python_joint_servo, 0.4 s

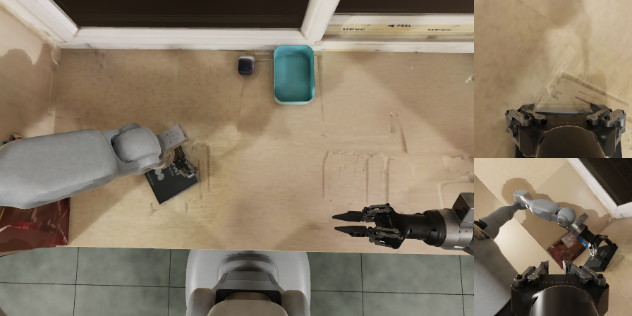R joints -99 11 22 104 79 -4 -75, 241 -183 270, 4 100 0, 74 -2 -67, 25. L joints 148 49 -64 -102 -87 28 0, 415 178 18, 12 -20 -97, -87 -49 -1, 101. Camera 293 4 905, 12 4 -99, 2 -100 -4
right.servo_j([-1.721, 0.193, 0.389, 1.810, 1.385, -0.074, -1.302])
right.gripper.move(0.025)
left.servo_j([2.580, 0.854, -1.117, -1.776, -1.521, 0.493, 0.005])
left.gripper.move(0.101)

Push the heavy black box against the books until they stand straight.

right.gripper.move(0.026)
left.servo_j([2.502, 0.831, -0.992, -1.826, -1.583, 0.476, -0.021])
